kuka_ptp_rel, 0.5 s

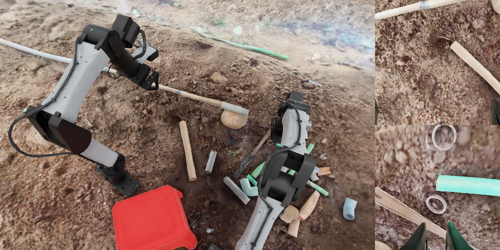R joints 12 137 125 -65 3 71, 510 -164 441, 23 -1 -97, -84 -51 -19, 19. L joints 13 77 96 -84 7 10, 272 308 669, 44 -2 -90, 2 -100 3, 98. Camera -76 -145 1186, 45 35 -82, 61 -80 0

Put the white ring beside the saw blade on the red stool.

R: PTP_REL {A1 -0.13, A2 0.06, A3 0.09, A4 -0.24, A5 0.01, A6 -0.09}
R: GRIP(18.2)
